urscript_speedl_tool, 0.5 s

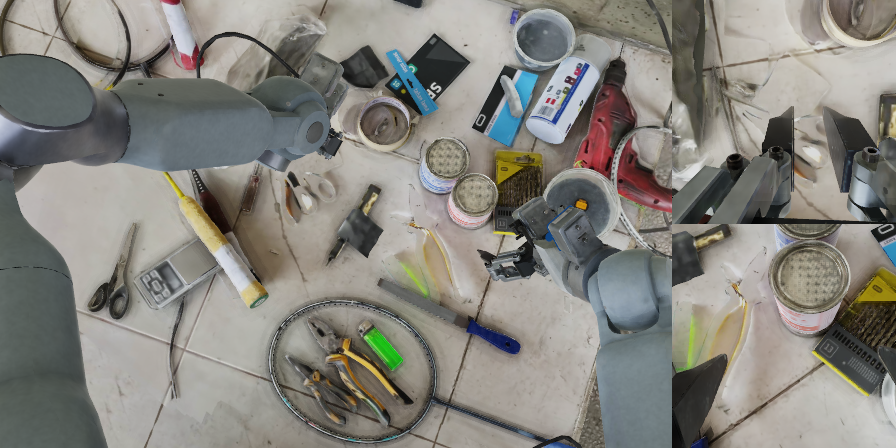R 242 1347 333, -35 83 44, 78 0 62, 95. L -25 1331 469, 11 96 25, 88 3 -48, 19. Camera 1452, 0 97 25, 100 0 0

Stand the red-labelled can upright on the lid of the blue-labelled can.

speedl(in_tool([0.026, 0.010, 0.026, -0.02, 0.03, 0.01]), a=5) # right
rq_move(0) # right
speedl(in_tool([-0.028, -0.017, -0.022, -0.01, -0.01, -0.08]), a=5) # left
rq_move(206) # left
